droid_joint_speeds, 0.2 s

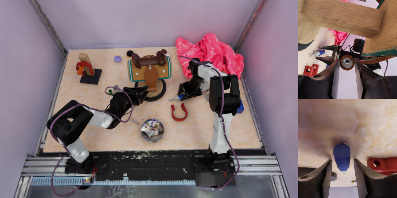R joints 7 122 88 -56 -11 80, 376 -189 14, -5 20 -98, -96 -29 -1, 41. L joints -37 98 31 56 -8 -101, 353 17 129, 85 -49 -20, 25 5 97, 25. Camera -161 -26 951, 49 2 -87, 0 -100 -3

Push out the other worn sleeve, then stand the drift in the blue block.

[0.00, 0.00, 0.00, 0.00, 0.00, 0.00, 0.92, 0.00, 0.00, 0.00, 0.00, 0.00, 0.00, 0.72]
